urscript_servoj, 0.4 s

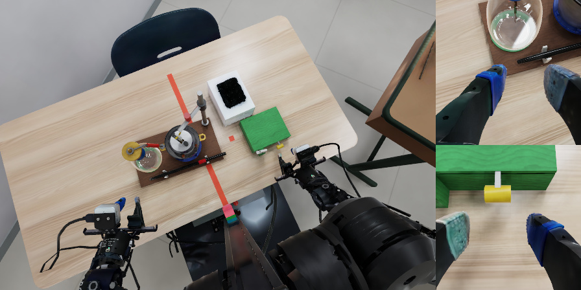R joints -45 43 -14 94 44 -15 13, 158 -254 59, 76 -2 -65, -2 -100 0, 41. L joints 55 -46 -21 123 -42 -11 18, 210 221 190, 73 -28 -62, -36 -93 0, 31. Camera 144 1 770, 18 -8 -98, -41 -91 0
servoj([-0.7783, 0.7424, -0.2486, 1.6363, 0.7680, -0.2540, 0.2233]) # right
rq_move(143) # right
servoj([0.9601, -0.7948, -0.3729, 2.1418, -0.7286, -0.1893, 0.3226]) # left
rq_move(170) # left

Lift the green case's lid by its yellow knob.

servoj([-0.5482, 0.6861, -0.3146, 1.4723, 0.7467, -0.2099, 0.1496]) # right
rq_move(140) # right
rq_move(167) # left
